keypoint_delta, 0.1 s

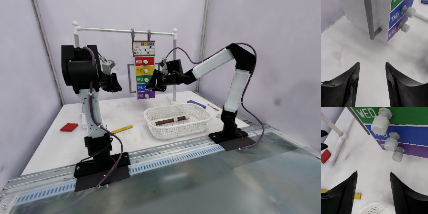R -57 253 859, -75 23 62, 65 43 63, 51. L -248 245 839, 51 17 85, 85 6 -52, 39. Camera 456, 0 40 91, 100 0 0

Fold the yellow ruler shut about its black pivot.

R508491504485494466477492487 L483519469510533480507534492
